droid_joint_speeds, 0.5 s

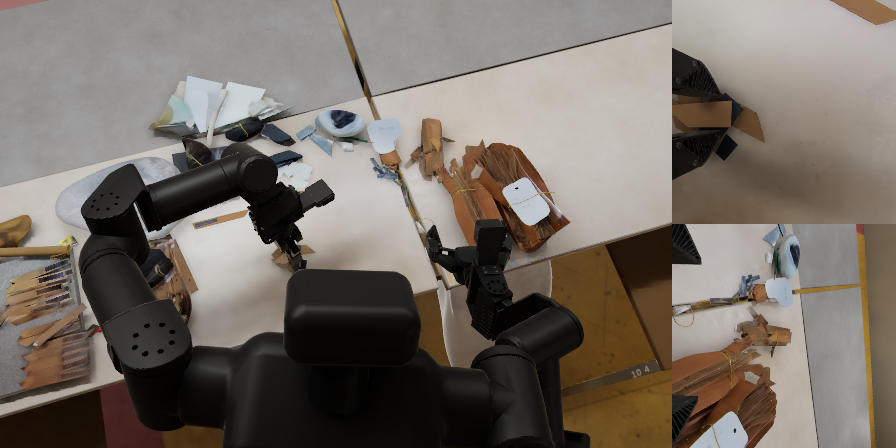R joints 25 -21 -17 -159 -56 72 -29, 374 -222 205, 80 12 -59, 14 -99 -1, 108. L joints -63 37 -82 -94 108 78 38, 332 131 19, -8 -7 -99, -73 -67 11, 33. Camera -45 8 1295, 34 2 -94, 10 -99 2

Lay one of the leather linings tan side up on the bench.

[0.00, 0.00, 0.00, 0.00, 0.00, 0.00, 0.00, 0.00, -0.11, 0.01, -0.15, -0.01, 0.05, -0.09, -0.04, 0.87]
